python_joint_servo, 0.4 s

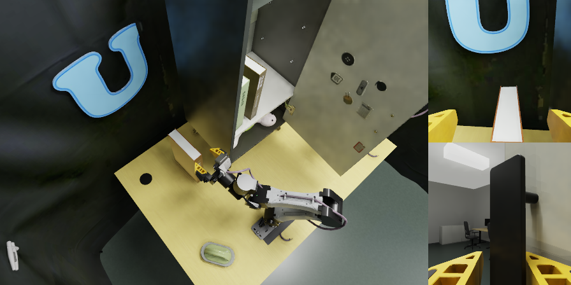R joints 66 57 54 60 -57 51, -39 -55 520, -64 61 47, 69 72 1, 29. L joints 36 50 31 28 29 -2, 304 436 329, 98 13 14, 14 -99 -5, 73. Camera -37 668 1264, 35 -29 -89, -64 -77 0
right.servo_j([1.148, 1.002, 0.940, 1.055, -0.986, 0.894])
right.gripper.move(0.029)
left.servo_j([0.629, 0.872, 0.539, 0.497, 0.499, -0.031])
left.gripper.move(0.073)

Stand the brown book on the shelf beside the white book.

left.servo_j([0.633, 0.979, 0.502, 0.575, 0.569, -0.055])
